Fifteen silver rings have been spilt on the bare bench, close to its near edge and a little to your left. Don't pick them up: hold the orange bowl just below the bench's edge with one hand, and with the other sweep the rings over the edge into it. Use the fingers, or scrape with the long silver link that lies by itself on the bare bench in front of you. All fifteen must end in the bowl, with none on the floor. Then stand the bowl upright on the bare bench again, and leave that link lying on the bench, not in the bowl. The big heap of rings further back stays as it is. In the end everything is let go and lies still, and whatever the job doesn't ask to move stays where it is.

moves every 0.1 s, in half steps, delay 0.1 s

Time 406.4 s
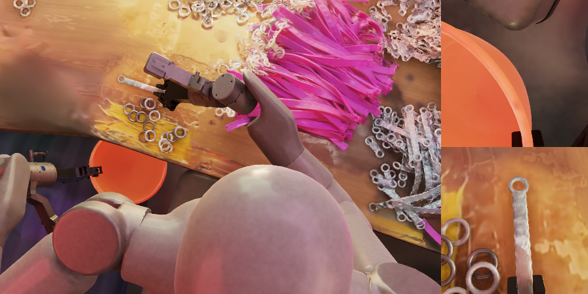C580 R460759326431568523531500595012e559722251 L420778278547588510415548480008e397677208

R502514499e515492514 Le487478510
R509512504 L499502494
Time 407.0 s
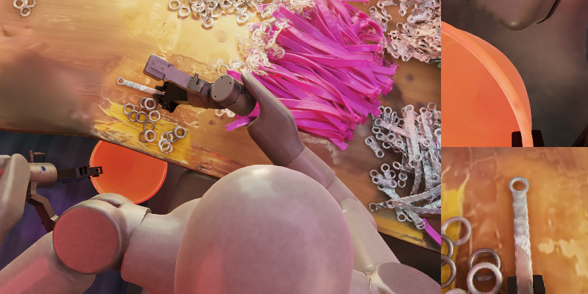C580 R459759326430568523531500595012e560721252 L420778278547588510415548480008e396676209

R505508501
R505506501
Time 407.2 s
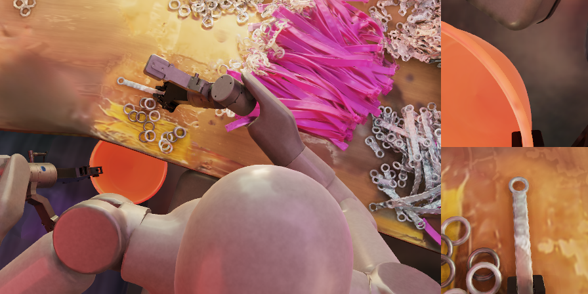C580 R459759326430568523531500595012e560721252 L420778278547588510415548480008e396675209

R505506501
R504506500
R504506500
R504506500
R504506500
R504506500
R504506500
R504506500
R504504500
R504504500
R500506484501498497490
R495504468
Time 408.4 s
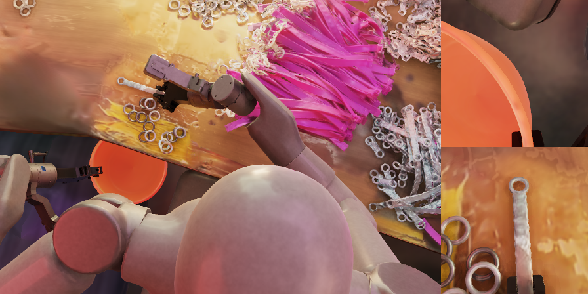C580 R459759326431568523531499595013e560722252 L420778278547588510415548480008e396675209

R489504455497496499490
R484504449497494499490
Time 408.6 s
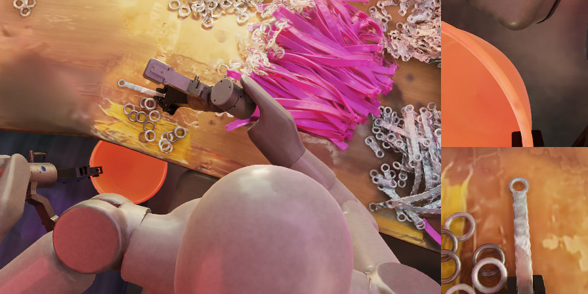C580 R459760323431569523530499595012e561722250 L420778278547588510415548480008e396675209

R483504447497494499490e514504492
R484504449e516504492
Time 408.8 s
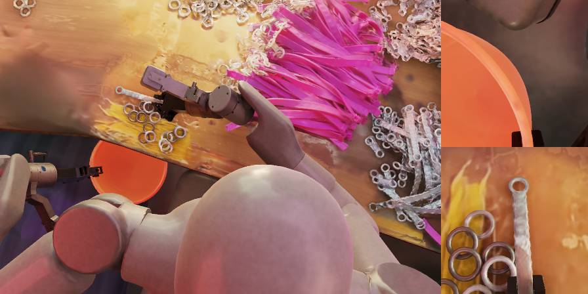C580 R457760318430569522529499596012e562723249 L420778278547588510415548480008e396675209

R487504452500494500490
R486504450498494501490
